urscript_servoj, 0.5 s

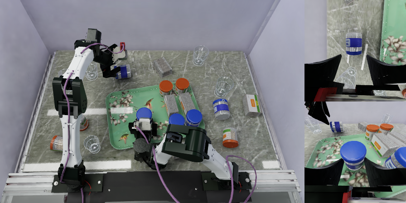R joints 74 130 50 80 78 -1, 266 35 52, 100 -6 0, -6 -100 3, 67. L joints -6 136 126 -55 35 73, 540 186 98, 28 -59 -75, -96 -15 -24, 86. Camera -180 23 962, 51 -2 -86, -2 -100 2
servoj([1.2911, 2.2709, 0.8774, 1.3929, 1.3615, -0.0258]) # right
rq_move(57) # right
servoj([-0.1081, 2.3744, 2.1988, -0.9675, 0.6092, 1.2719]) # left
rq_move(1) # left

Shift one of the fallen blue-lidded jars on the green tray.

servoj([1.2987, 2.2639, 0.9048, 1.3767, 1.3737, -0.0228]) # right
rq_move(177) # right
rq_move(0) # left
